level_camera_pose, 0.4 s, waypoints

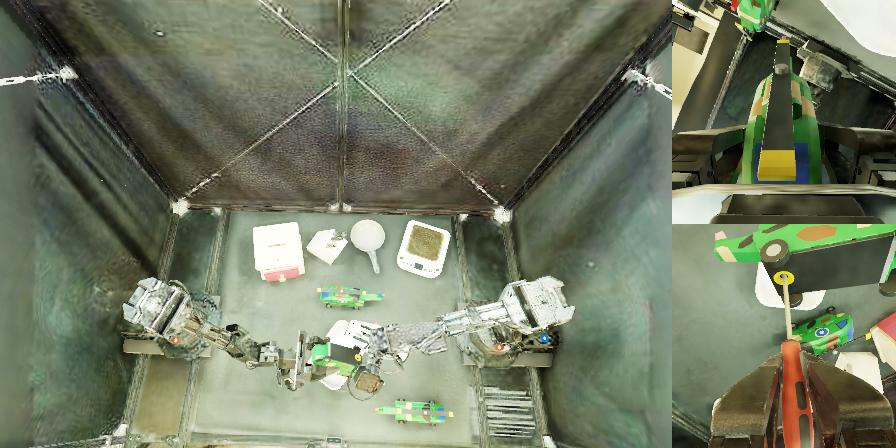R 83 996 150, -17 98 12, -91 -20 35, 13. L 0 1065 111, 99 10 -5, 0 44 90, 52. Camera 1244, 0 90 43, 100 0 0
R521749287483598512409480535013 L500766278599510495500544590052

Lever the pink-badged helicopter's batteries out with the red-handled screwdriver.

R521748287482598512409479535000 L500766278599510495500544590011
